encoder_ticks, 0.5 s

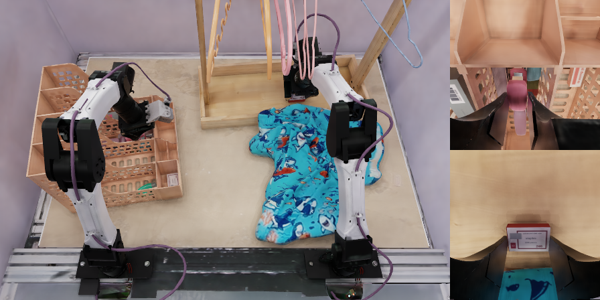R joints 7 140 120 -42 1 3, 551 -234 36, 47 4 -88, 8 -100 0, 56. L joints -3 113 89 -63 14 78, 377 280 72, 4 -25 -97, -99 -16 0, 25. Camera -159 9 961, 47 0 -88, 0 -100 0
2128,3639,3413,1570,2055,2077,56,2018,3339,3060,1336,2211,2938,25

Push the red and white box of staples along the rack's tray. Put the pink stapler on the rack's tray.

2129,3637,3472,1510,2056,2078,46,2016,3302,3228,1166,2212,2937,14
